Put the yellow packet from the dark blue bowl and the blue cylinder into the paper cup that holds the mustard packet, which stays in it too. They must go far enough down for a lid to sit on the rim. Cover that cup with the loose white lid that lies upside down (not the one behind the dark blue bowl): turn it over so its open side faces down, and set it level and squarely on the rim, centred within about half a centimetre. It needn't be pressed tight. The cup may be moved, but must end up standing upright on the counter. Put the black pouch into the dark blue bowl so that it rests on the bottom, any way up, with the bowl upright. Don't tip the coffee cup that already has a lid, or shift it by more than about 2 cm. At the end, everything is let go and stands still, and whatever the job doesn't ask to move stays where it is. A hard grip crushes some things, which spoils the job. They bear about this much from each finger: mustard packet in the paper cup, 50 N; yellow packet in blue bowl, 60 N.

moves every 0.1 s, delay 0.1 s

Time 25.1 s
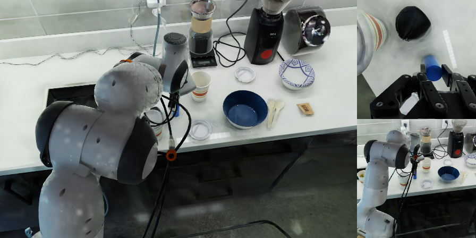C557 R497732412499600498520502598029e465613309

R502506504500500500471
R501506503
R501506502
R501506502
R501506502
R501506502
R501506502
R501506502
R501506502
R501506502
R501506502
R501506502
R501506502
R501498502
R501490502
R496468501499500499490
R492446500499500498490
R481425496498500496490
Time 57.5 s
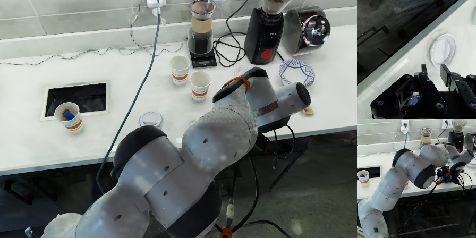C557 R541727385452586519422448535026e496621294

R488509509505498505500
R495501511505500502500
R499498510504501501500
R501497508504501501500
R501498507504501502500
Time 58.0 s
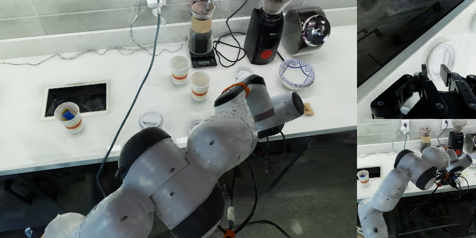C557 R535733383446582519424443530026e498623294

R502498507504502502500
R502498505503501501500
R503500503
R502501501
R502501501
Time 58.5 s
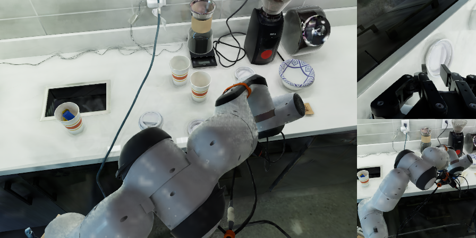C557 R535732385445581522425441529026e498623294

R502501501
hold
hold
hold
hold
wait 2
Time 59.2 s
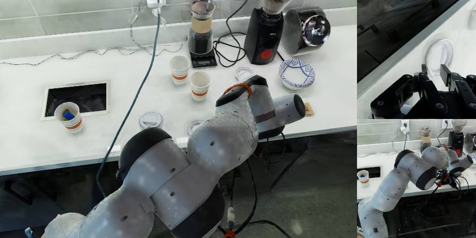C557 R536732385445580522425441529026e498623294

hold
hold
hold
hold
hold
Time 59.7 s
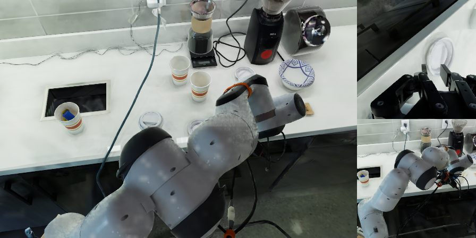C557 R536732386445581522425441528026e498624295

hold
R495505500
R491511502
R488516503
R486519504
R484519503
R483517502
R484513501
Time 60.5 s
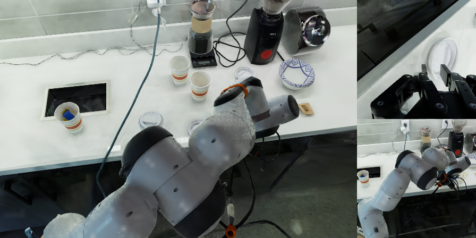C557 R533738388444580521425440528026e498626297

R486509500
R487506500
R488504499
R491505498500501500490
R493507498500501500490
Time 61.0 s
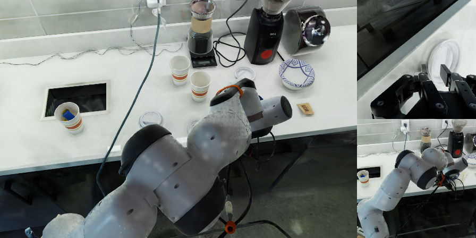C557 R530741389444580521425440529026e498626298

R494506497500501499493
R495506497
R495507497
R495507497501501499484
R495507497501501499484
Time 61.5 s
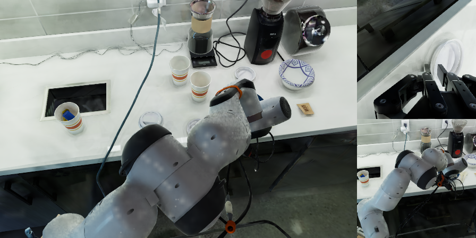C557 R529742389444580521425440529014e498626298

R494506497500501500487
R495507496500501499490
R495507495500500499491
R495507495500500499491
R495507495
R495507495
R495507495
R495507495
R495507495
R495507495
R495507495
R495507495
R495507495
R495507495
R495507495
R495507495
R498498494499502499491
R501489493499503500491
R503483492496512502491
R505478492492522505491
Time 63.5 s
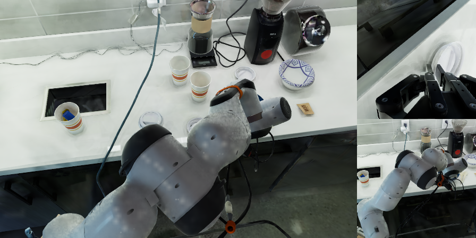C557 R529741390444580523426440529009e498626298

R504477492489531508491
R500479491487535511491
R494482491486537514491
R489485492486537516491
R485487494486537519491
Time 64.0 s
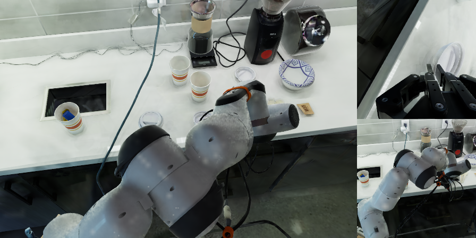C557 R533735391444575535451436560009e497623295

R483489496486536520491
R483489496485536521491
R483489496485536521491
R483489496485536522491
R483488495485536522491
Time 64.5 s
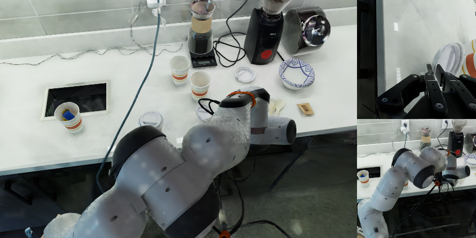C557 R530731394443567548496439579009e495620294

R483488494485536522491
R482489494485536522491
R481489493485536522491
R480489494484536522491
R478489494484535523491
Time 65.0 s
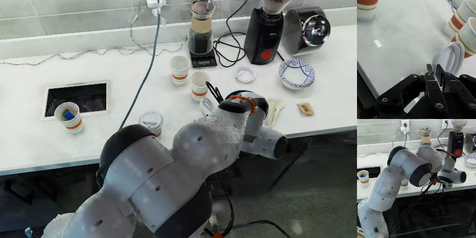C557 R527728397449558564547457577009e491616292

R478490495484534524491
R477490494486532528491
R478491494488529530491
R479492493490527533491
R481492494491525535491
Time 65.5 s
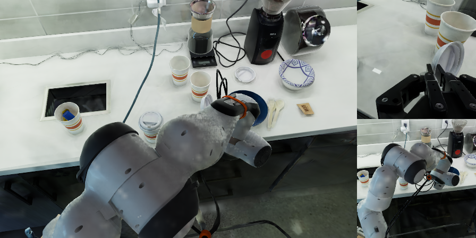C557 R523724401459551576586492551009e485611290

R480492495492524537491
R479489496494523538491
R478488496495523539491
R478488495496523539491
R478487494496523539491
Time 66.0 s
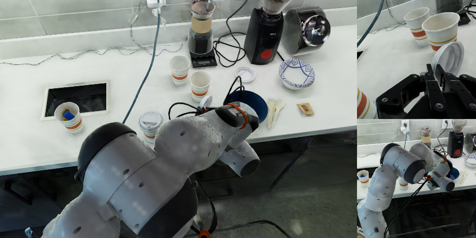C557 R520721404465538585591535522009e484610290

R478487494495522539491
R478486494495522539491
R478486494496522539491
R478487493496521539491
R478488492496521539491
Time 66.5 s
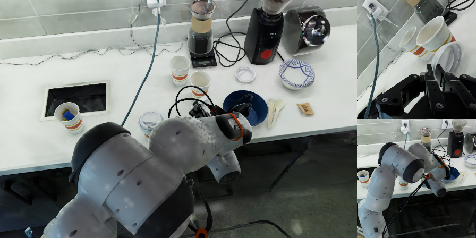C557 R517718408477525594567574497009e482609289

R481493490497519539491
R483497489499518540491
R486504487500515538491
R488510486502513535491
R490518486502510528491
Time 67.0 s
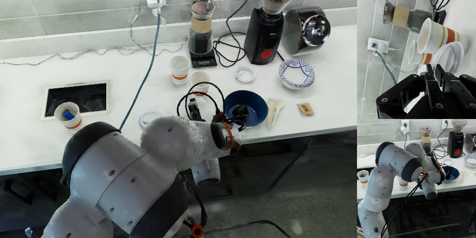C557 R514716409489517598528595486009e480608289

R491525488502507522491
R491526490501504514491
R491525492500501509491
R492516493500500506491
R493508495500500503491
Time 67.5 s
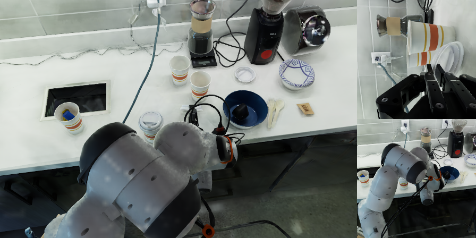C557 R513724407495513599504599487009e485612291

R494504496499500502514
R494503496499500501510
R494503496499500501509
R493503496
R494503496
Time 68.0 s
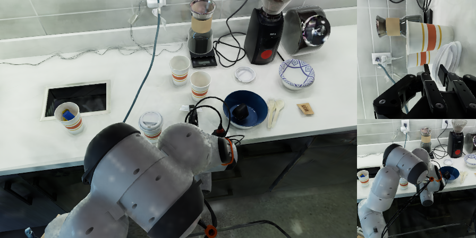C557 R513725407495512599502599488018e487613291

R494503495
R496502495
R497501496
R499500497
hold
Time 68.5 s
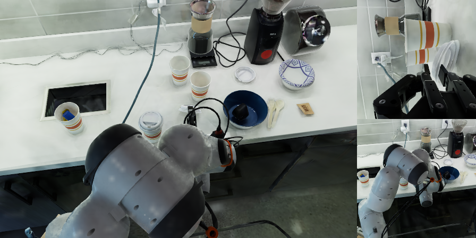C557 R511726406495512599500599488018e487613291

hold
R500497495495499500511
R501495491491499499511
R501500486485499499515
R500504482481499500507
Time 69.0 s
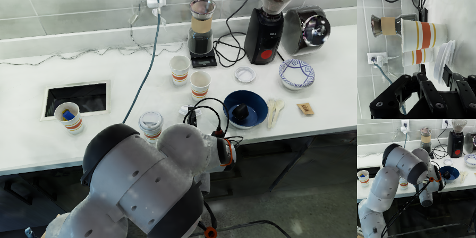C557 R512727405495517598502598483030e486612290

R498510482477499500510
R495514483475498500500
R494516486474498500500
R496516490474498500500
R500511487472498500500
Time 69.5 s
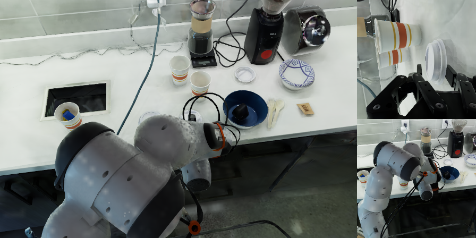C557 R512733398496543590502590457041e478607289

R503507483470499499500
R505496489478499498500
R504485497488498498500
R503481502493489494500
R503482502493480491500
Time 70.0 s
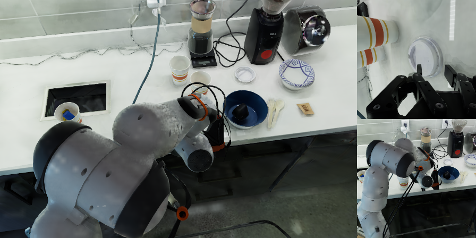C557 R511736392494570572507572431041e471604289

R502487500491473489500
R501490499490468487500
R501495499490466487500
R502500499490465488500
R503504500490464488500
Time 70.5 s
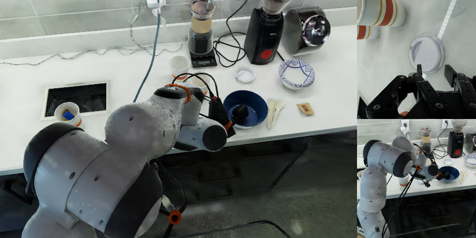C557 R512732391485580558546558432041e469603288

R504508501489464488500
R504511502489463488500
R505514502488463488500
R506516502488463488500
R508517501487463488500
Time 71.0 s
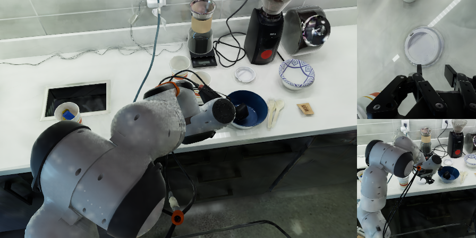C557 R514733390480590538583536457041e471604290

R508517501487463488514
R509517500487462487514
R509518499487462487526
R508518498486462486517
R508519498486464487530
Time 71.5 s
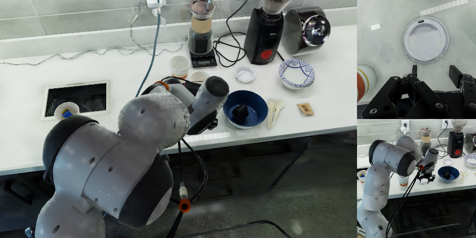C557 R515737390486598517599514497058e473607294

R508520498486466487522
R508521498488473490513
R509522497490480492500
R510520496492488495500
R511518496494493497500
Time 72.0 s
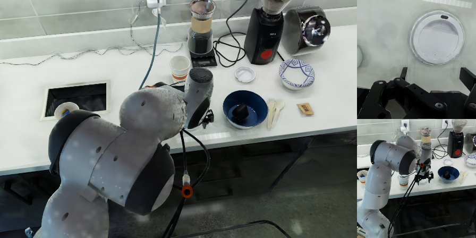C557 R514742390497600504595501531084e473609299

R511513497495496498500
R511510498496497499500
R510508499496498498500
R509507499496498498500
R509507499496498499500
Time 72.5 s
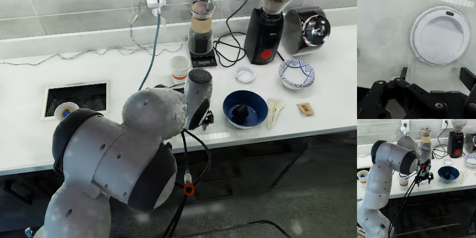C557 R515744389498600502594501534084e474610300

R509507499496498499500
R507507499496499499500
R505505499497499500500
R502502499
hold
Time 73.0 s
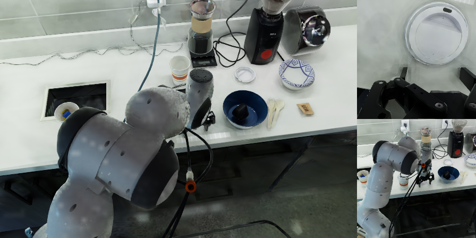C557 R517746389499600500593501536084e475612302

R499498499
R499498499
R499498499
R499499499
R499499498
R499499498
R499499498
R499499498
R499499498
R499499498
R499499498
R499499498
R499499498
R499499498
R499499498
R499500501
R499501504
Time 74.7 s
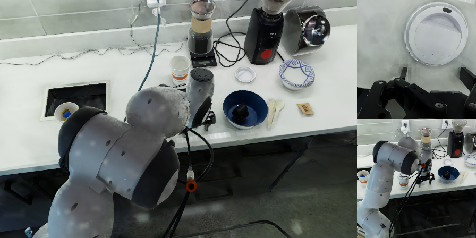C557 R517746389499600499593502536084e475612302

R499502507
R499503509
R498504514
R497505518
R496506522
R496508525
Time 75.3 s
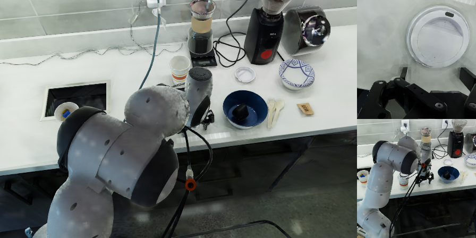C557 R516746391499600499593501537084e475612303

R496509527
R497510527
R500510522
R502509517499503500500
R504509513499503500483
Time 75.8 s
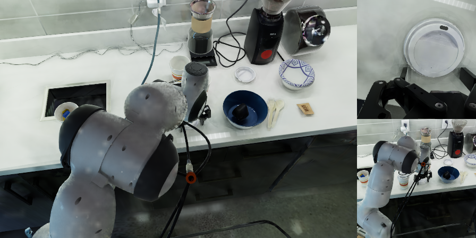C557 R513746396499600500592501538084e475614305

R505508511499503499483
R504507510499503499485
R504508509499502499486
R503508508499502500486
R502508505
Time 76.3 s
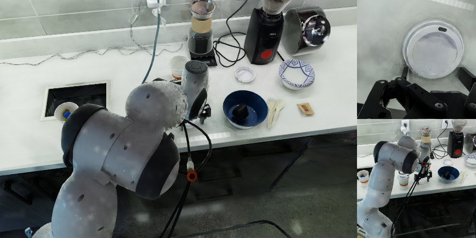C557 R514746398499600499593501537082e475615306

R501508503
R500507500
R500507499
R499507498
R499507498
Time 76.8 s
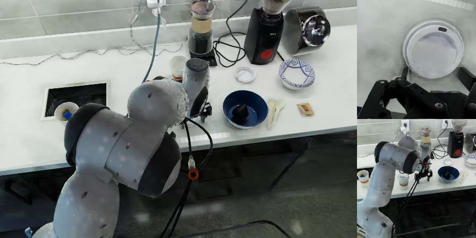C557 R514747399499600499594501535082e476616307

R499507498
R499507498
R499507498
R499507498
R499507498
R499507498
R499499498
R499491498
R494468498500493501490
R489445498501486502490
R481421498502477503490
R473406497502471504490
R465405494503467505490
R461410492503465506490
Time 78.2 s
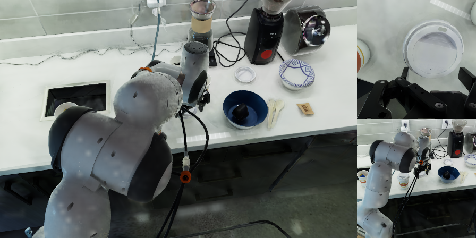C557 R511728401499600497584503554081e471611302

R448432491503465507490
R437451491503464507490
R423472492502464507490
R414487491502464507490
R408495488502464506490
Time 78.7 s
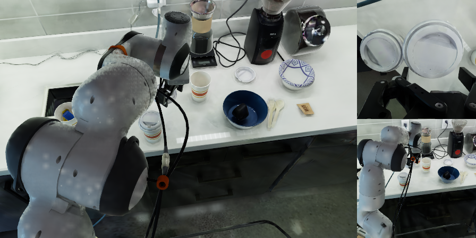C557 R491706403494600497553506585081e462603294

R407498486502464506490
R409497485502464506490
R411496485503465506490
R413498485503465505490
R414500485503465505490
